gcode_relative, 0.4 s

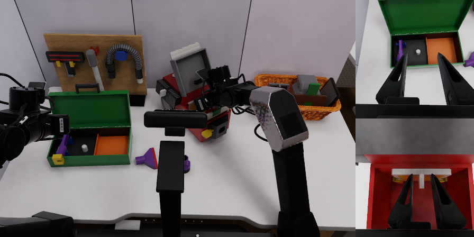R 459 -77 92, 62 45 -64, 59 -81 1, 23. L 198 323 253, 82 -1 -57, -1 -100 0, 40. Camera -385 -19 859, 70 2 -71, 3 -100 0

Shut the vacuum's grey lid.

T1 G91 G1 X-7.5 Y-5.8 Z7.2 A0.0 B0.2 C0.1 S23.5
T2 G91 G1 X11.8 Y-10.7 Z-2.1 A-1.6 B-0.2 C-1.9 S39.9
